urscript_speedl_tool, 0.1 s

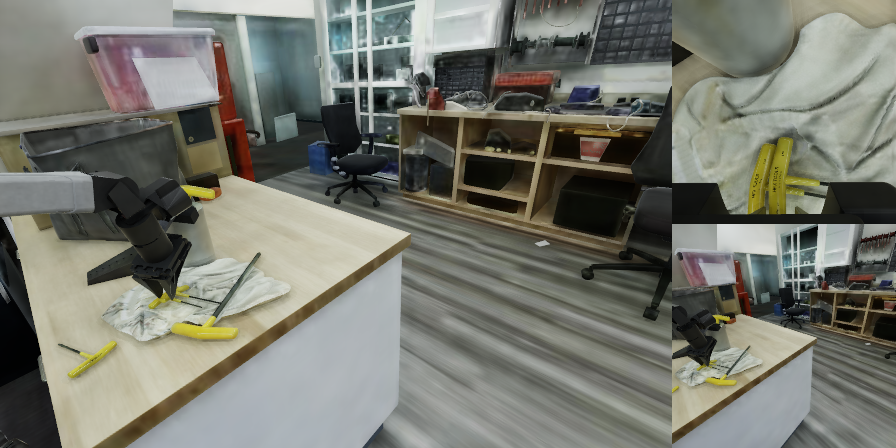R -384 400 541, -6 92 38, 98 12 -13, 25. Camera 442, -3 44 90, 100 7 0

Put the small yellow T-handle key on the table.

speedl(in_tool([0.004, 0.003, 0.001, 0.00, 0.00, 0.00]), a=5)
rq_move(169)
